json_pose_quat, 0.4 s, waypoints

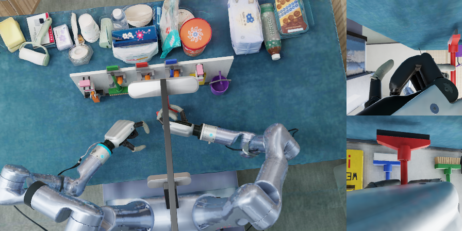R 379 -13 109, 88 24 -40, -26 97 -1, 11, tips -7 96 111, -23 114 142, -32 79 99, -43 85 79, -59 88 69. L 269 75 97, -28 -88 -37, 95 -30 -1, 43, tips 15 90 125, 33 132 145, 27 81 76, 46 85 70, 60 86 57. Camera -5 -4 1591, 23 -2 -97, -8 -100 0
{"right": {"position": [0.379, -0.013, 0.109], "rotation": [0.543, -0.112, 0.830, 0.070], "gripper": 0.011, "thumb": [-0.007, 0.096, 0.111], "index": [-0.023, 0.114, 0.142], "middle": [-0.032, 0.079, 0.099], "ring": [-0.043, 0.085, 0.079], "little": [-0.059, 0.088, 0.069]}, "left": {"position": [0.269, 0.075, 0.097], "rotation": [0.327, 0.665, 0.493, -0.455], "gripper": 0.043, "thumb": [0.015, 0.090, 0.125], "index": [0.033, 0.132, 0.145], "middle": [0.027, 0.081, 0.076], "ring": [0.046, 0.085, 0.070], "little": [0.060, 0.086, 0.057]}}

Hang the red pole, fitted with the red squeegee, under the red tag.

{"right": {"position": [0.433, 0.058, 0.095], "rotation": [0.538, -0.056, 0.840, 0.036], "gripper": 0.000}, "left": {"position": [0.234, 0.190, 0.100], "rotation": [0.313, 0.675, 0.534, -0.402], "gripper": 0.058, "thumb": [0.016, 0.088, 0.127], "index": [0.033, 0.136, 0.145]}}
